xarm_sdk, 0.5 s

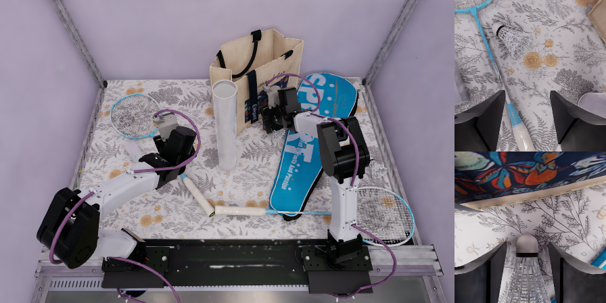R 509 -143 26, 63 33 -70, 46 -89 -1, 51. L 329 184 136, 82 16 -55, 26 -96 11, 52. Camera -178 9 961, 51 1 -86, 0 -100 -2
right.set_servo_cartesian([509.1, -143.4, 26.0, -179.5, -45.4, 27.2])
right.set_gripper_position(520)
left.set_servo_cartesian([329.2, 183.7, 135.9, 168.8, -56.2, 24.7])
left.set_gripper_position(532)

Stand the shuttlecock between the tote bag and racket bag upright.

right.set_servo_cartesian([506.6, -144.3, 21.5, -179.6, -44.8, 27.5])
right.set_gripper_position(516)
left.set_servo_cartesian([359.1, 217.0, 113.6, 171.3, -32.5, 39.7])
